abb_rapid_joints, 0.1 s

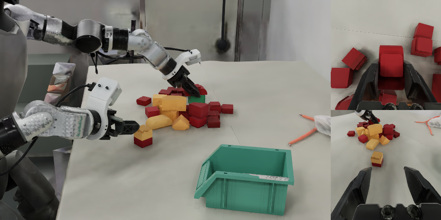R joints -10 -49 -5 -29 41 36 35, 279 -109 97, 58 72 -38, 77 -63 -1, 51. L joints -83 29 -20 78 -39 37 2, 475 228 36, 69 8 -72, 13 -99 1, 31. Camera 307 -1015 516, 6 92 -39, 100 -6 0
T_ROB_R: MoveAbsJ [-9.7,-48.8,-5.3,-29.4,40.7,36.2,34.7], vmax, fine, tool0;
T_ROB_R: g_MoveTo 51.4;
T_ROB_L: MoveAbsJ [-83.2,29.4,-20.4,78.1,-39.1,37.1,1.9], vmax, fine, tool0;
T_ROB_L: g_MoveTo 31.2;

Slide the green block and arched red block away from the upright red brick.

T_ROB_R: g_MoveTo 51.7;
T_ROB_L: MoveAbsJ [-83.4,29.1,-20.6,79.2,-39.0,36.9,1.8], vmax, fine, tool0;
T_ROB_L: g_MoveTo 46.2;
